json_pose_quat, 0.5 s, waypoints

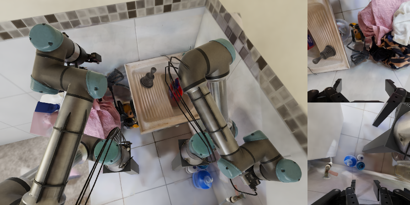R -123 -428 98, 9 6 -99, 92 38 10, 40. L 377 287 423, 49 0 -87, 1 100 0, 87. Camera -153 11 991, 46 -2 -89, -7 -100 -1
{"right": {"position": [-0.123, -0.428, 0.098], "rotation": [0.021, 0.556, 0.830, 0.048], "gripper": 0.040}, "left": {"position": [0.377, 0.287, 0.423], "rotation": [0.252, 0.003, 0.968, -0.001], "gripper": 0.087}}

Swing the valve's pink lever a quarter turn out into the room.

{"right": {"position": [-0.181, -0.454, -0.030], "rotation": [0.171, 0.814, 0.545, 0.107]}, "left": {"gripper": 0.088}}
